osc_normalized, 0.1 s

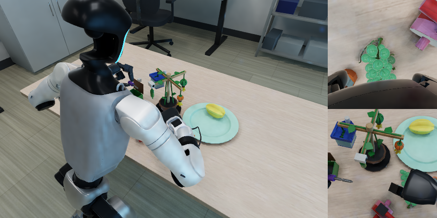R 202 -64 52, 0 1 -100, 13 99 1, 95, tips -40 25 131, -44 135 125, -59 42 53. L 217 159 184, 28 -81 -52, 83 -7 55, 13, tips 23 74 116, 24 95 119, 54 44 49. Camera -220 -413 694, 55 48 -68, 66 -75 0

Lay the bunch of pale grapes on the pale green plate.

[0.003, 0.000, -0.022, 0.000, 0.000, 0.000, -1.00, 0.000, 0.000, 0.000, 0.000, 0.000, 0.000, 0.000, 0.000, 0.000, 0.000, 0.000, 0.000, 0.000, 0.000, 0.000, 1.00, 0.000, 0.000, 0.000, 0.000, 0.000, 0.000, 0.000, 0.000, 0.000]
